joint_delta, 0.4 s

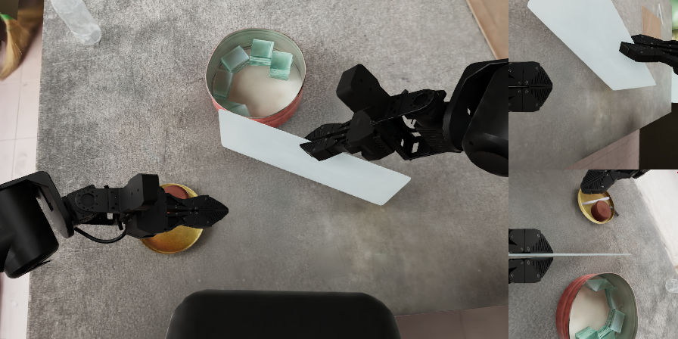R joints -58 -65 60 -127 -76 58 16, 379 -82 156, 9 60 -79, 92 -36 -17, 5. L joints -7 85 -40 -137 42 14 -26, 258 91 117, 11 -78 -62, -99 -14 0, 0. Camera 143 1 854, 26 3 -96, 1 -100 -3

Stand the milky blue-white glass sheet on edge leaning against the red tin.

R480705476611524592434495 L557749434580585206526500
